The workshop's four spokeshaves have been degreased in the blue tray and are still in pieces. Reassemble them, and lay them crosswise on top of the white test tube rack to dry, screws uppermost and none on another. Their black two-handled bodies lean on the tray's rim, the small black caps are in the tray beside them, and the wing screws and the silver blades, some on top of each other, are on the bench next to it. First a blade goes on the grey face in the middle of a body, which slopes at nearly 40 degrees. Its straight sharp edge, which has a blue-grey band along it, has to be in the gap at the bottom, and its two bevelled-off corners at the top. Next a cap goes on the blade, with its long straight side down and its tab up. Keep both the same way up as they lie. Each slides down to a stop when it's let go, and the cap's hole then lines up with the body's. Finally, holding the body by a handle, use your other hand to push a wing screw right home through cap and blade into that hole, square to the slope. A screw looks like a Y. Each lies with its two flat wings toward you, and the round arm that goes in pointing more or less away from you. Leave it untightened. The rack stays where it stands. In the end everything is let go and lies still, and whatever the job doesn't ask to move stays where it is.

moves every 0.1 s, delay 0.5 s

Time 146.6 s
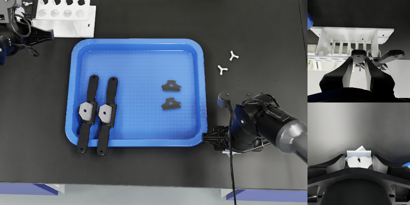C569 R547712304502600499400502501054 L423688371504566575400504502023

R498502503 L501503497
R498502503 L500503498
R498502502 L500503498
R498502502 L500503498
R498502502 L500502498
R498502502 L500502498
R498502502 L500502499
R499502502 L501502499
R499502502 L500502499
R499502502 L500502499
R498502502 L500502499
R498502502 L500502499
R499502502 L500502499
R499502502
R498502502
R499502502
R499499502 L500500499
R499497502 L500498499
R499497502
R499497502
R499497503501500501493
R498497503501500501493
R498497503501500501494
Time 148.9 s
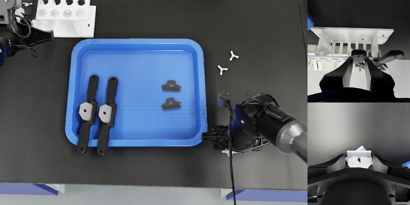C569 R547712305501600499400501501054 L423688370504566575400504502023

R499498502
R499499502
R499500502
R499501502
